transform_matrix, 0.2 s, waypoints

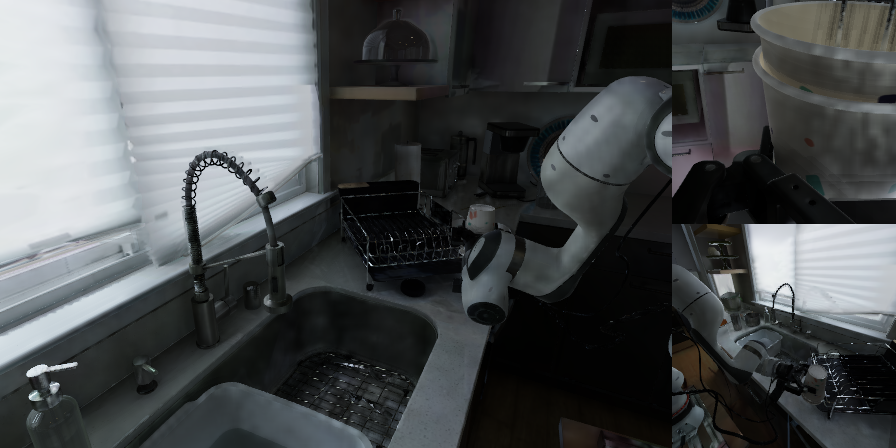R 479 390 198, 97 16 16, -16 99 -1, 74. Camera -532 315 566, 84 41 -36, 44 -90 -1
matrix: 0.155 -0.163 0.974 0.479 0.014 0.987 0.163 0.390 -0.988 -0.011 0.155 0.198; gripper: 0.074

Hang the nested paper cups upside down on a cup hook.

matrix: 0.166 -0.138 0.976 0.481 0.013 0.990 0.138 0.385 -0.986 -0.010 0.166 0.182
